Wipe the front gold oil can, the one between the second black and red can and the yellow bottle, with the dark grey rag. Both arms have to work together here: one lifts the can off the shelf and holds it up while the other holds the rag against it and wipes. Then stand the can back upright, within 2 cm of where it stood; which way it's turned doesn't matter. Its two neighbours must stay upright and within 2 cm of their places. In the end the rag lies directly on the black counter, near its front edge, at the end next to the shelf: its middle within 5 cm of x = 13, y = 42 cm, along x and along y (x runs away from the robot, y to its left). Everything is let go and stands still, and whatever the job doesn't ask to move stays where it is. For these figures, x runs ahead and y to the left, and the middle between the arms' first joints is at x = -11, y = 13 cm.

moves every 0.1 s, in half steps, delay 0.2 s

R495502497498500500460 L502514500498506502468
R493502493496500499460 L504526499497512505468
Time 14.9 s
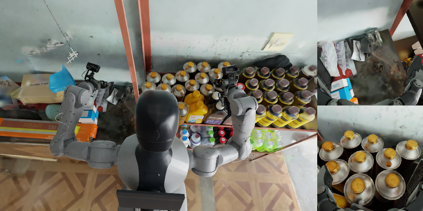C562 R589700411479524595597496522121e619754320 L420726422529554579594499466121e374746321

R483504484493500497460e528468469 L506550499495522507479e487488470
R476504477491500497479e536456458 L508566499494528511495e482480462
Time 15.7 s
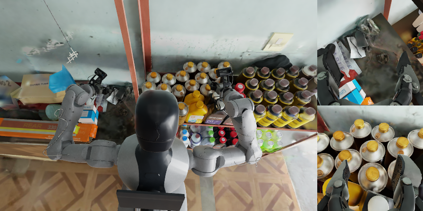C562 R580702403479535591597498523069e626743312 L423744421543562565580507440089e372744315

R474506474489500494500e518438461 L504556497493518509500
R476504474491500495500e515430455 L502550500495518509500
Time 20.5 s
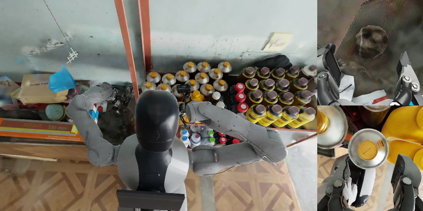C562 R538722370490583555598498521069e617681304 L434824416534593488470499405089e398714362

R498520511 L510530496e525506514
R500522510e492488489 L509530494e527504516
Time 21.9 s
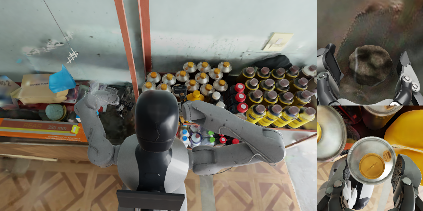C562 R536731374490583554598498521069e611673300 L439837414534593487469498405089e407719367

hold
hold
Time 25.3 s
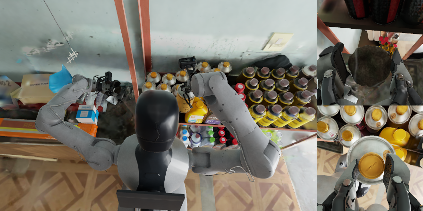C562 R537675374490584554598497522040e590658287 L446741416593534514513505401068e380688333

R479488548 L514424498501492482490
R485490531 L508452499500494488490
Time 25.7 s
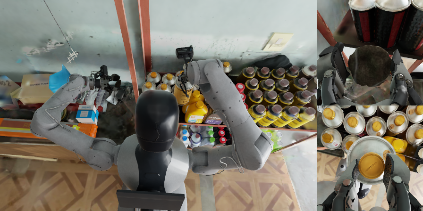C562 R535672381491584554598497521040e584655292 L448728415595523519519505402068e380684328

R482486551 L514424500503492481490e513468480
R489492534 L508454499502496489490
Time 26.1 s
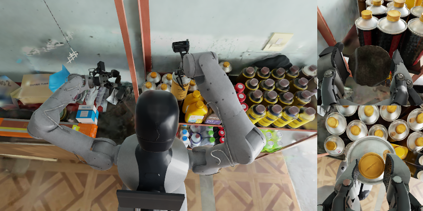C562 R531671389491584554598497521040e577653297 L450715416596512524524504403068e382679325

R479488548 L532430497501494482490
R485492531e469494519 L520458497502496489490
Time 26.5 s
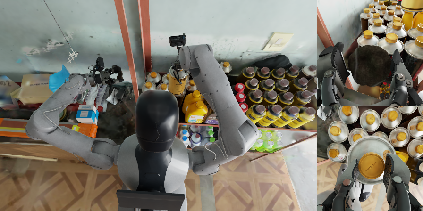C562 R528670395490584554598498522040e573652303 L454705416596502528528501404068e383676323

R482486551 L560452495503502479490
R487492532 L540472494502502488490
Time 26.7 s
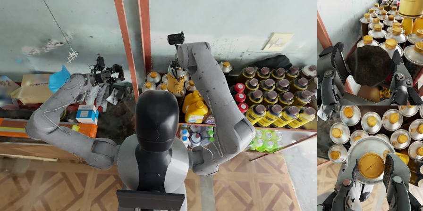C562 R526669398490584554598497522040e569652305 L457702416596497529529501404068e384675323

R490492528 L544484495500504490490e498510514
R489490532 L560486496502506488490e500514526
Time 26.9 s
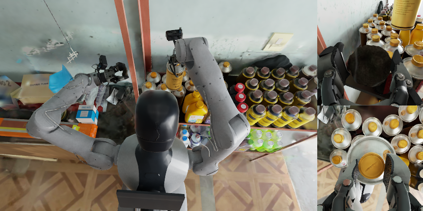C562 R524668403490584554598497521040e566652309 L463697415596490528528500404068e385674324

R484490541 L574484492503508483490
R490494528 L548490494500506490490
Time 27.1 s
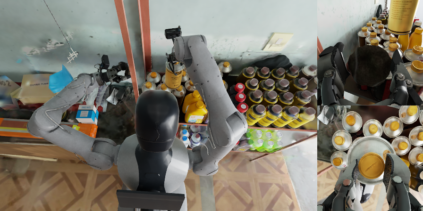C562 R523667405490584554598497522040e564653312 L469695415595486526526499404068e386675327

R493494521 L548498494501508492490
R493492521e474504514 L562498496502508489490
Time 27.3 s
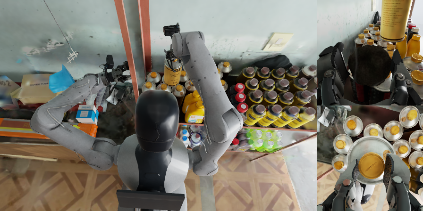C562 R522667408490584554598497522040e562653315 L474694414595482524524499403068e387675330

R492492526e471506519 L576502492502510489490e516518548
R497494517 L550500494501508492490e505518532
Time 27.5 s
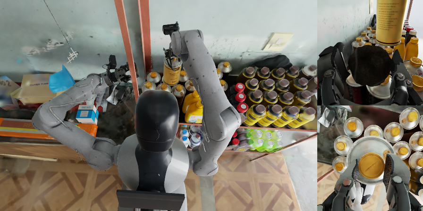C562 R521667410490584554598498522040e560654317 L480694414595478521522499402068e388676333

R498494511 L546498495500508490490
R497494509 L561496498502508488490
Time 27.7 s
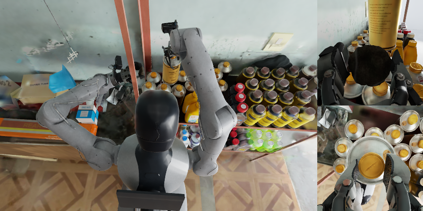C562 R521667412490584554598497522040e558654318 L485694413595476519519500402068e390677336

R498494511 L576500494502510489490
R499494508 L548502496501506494490e518514534
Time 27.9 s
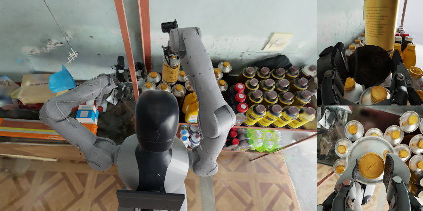C562 R520667412490584554598497522040e557654319 L491693413594471515516500401068e393678341

R501494504 L546500497501506492490e515520532
R502494502 L554496497502506488490
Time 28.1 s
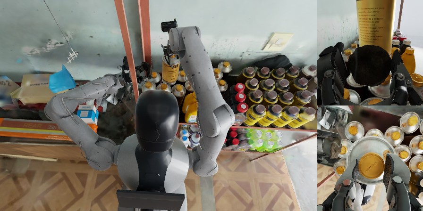C562 R520667413490584554598497522040e556655320 L498694412594469513513500401068e395679345

R502496502 L558500497501506494490
R502496502e489498494 L545502501
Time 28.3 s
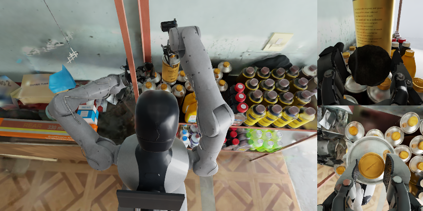C562 R520666413490584554598497522040e556655320 L501693412593466511512500401068e397680348

R503494504e487498492 L531498505
R505494503 L525498502
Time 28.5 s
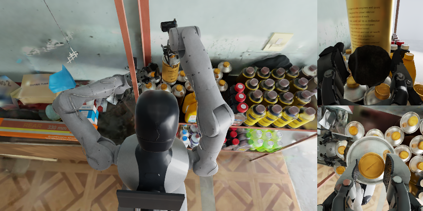C562 R520667413490584554598498522040e556655320 L506694412593464510510500401068e400681351

R500496500 L512482502e498504502
R496498499 L506466499e491500493
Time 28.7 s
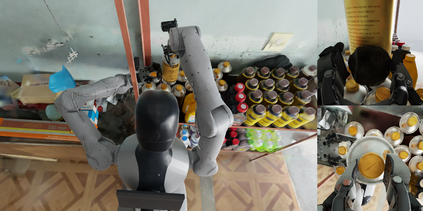C562 R520666413491583554598497521040e555654319 L510694413593464510510500401068e402680352

R496498499 L500450500
L500448498
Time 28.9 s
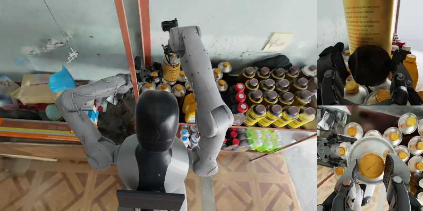C562 R521666413491583555598497521040e555654319 L510692413593465510511500401068e402680352

L500454498
L500464498
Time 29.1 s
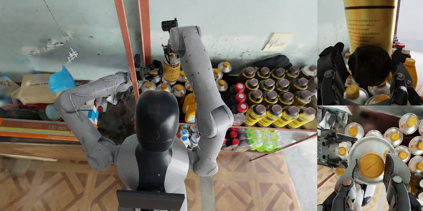C562 R520666413490583555598497521039e555654319 L510688413593465510510500401068e401679351

L500470498
L500474498
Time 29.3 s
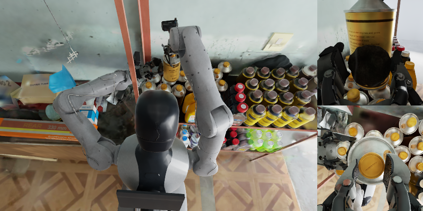C562 R520666413490583555598497521039e555654319 L510684413593465510511500401068e401678350

L500478498e491504497
L500482498e491506497
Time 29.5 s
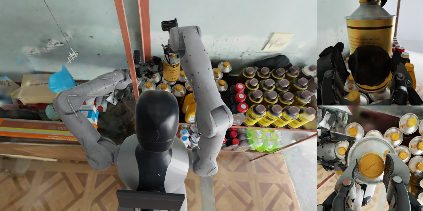C562 R520666413490583555598497521039e555654319 L510682413593465510511500401068e401677349

Re489500496 L500482498
Re489500494 L502482498
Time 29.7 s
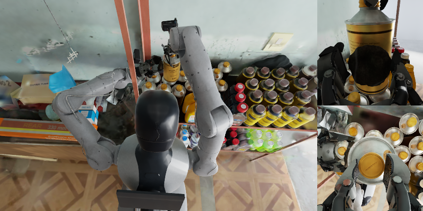C562 R520666413490583555598498521039e554654319 L510680413593465510511500401068e400678349

L502480498
L500484498
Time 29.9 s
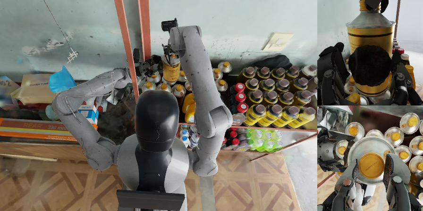C562 R520666413490583554598498521039e554654319 L510679413593465510511500401068e400678348

L500492498
L502496500
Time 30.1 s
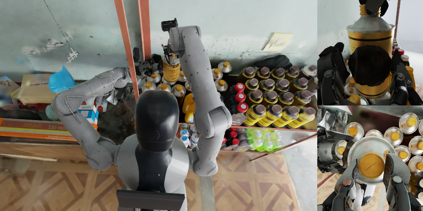C562 R520666413491583554598497521039e553654318 L510678413593465510511500401068e400677348

L502496500
L502496498
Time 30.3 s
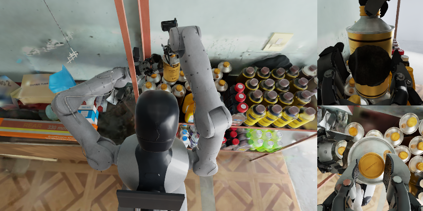C562 R520666413490583554598498521039e553654318 L510678413593465510511500401068e400677348

L502496498
hold
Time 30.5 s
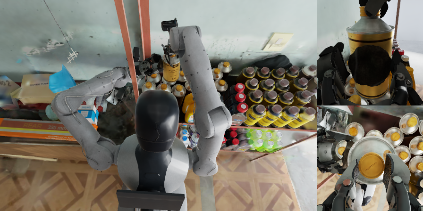C562 R520666413490583554598498521039e553654318 L510677413593465510511500401068e400677348

hold
hold
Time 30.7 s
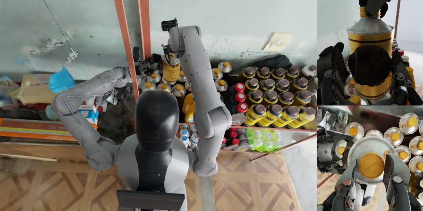C562 R520666413490583555598497521039e553654318 L510677413593464510511500401068e400677348

hold
L502516500
L504534499
L506560501
L508576501
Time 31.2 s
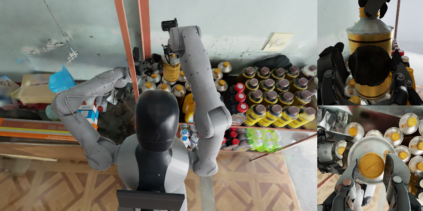C562 R520666413490583555598497521039e553654318 L510679413593463510511501401068e400678349

L506560501e495534521
L504546501e493530517
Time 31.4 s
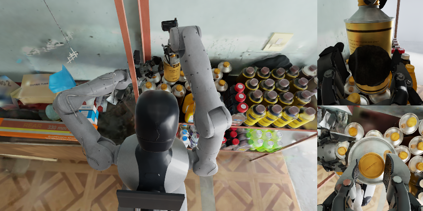C562 R520666413490583555598497521039e553654318 L511684413593463509511501401068e400680351

L500538502
L500512502
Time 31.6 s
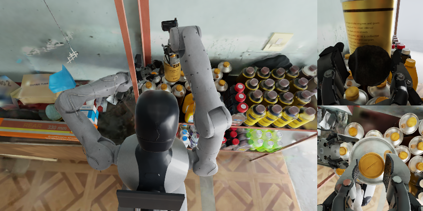C562 R520666413490583555598497521039e553654318 L512690413593464509510501401068e400683353

L498480502
L496444501
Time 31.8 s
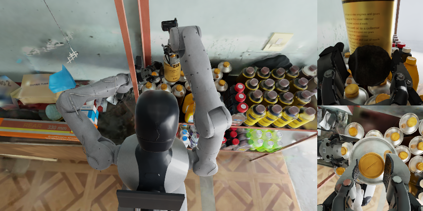C562 R520666413490583555598498521039e553654318 L512692413593464510510500401068e400684353

L492422501
L492430499e485494482
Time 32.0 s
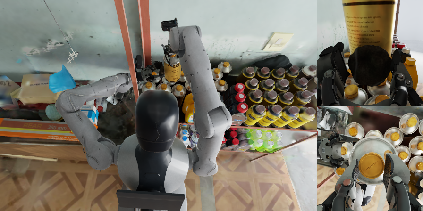C562 R520666413490583555598497521039e553654318 L512689413593465510510499401068e400683353

L494448499e484502488
L498490500
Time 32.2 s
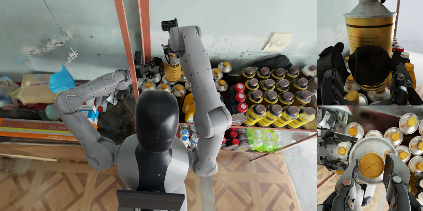C562 R520666413490583555598497521039e553654318 L511682413593465510510500401068e399681351

L502522502
L505556503
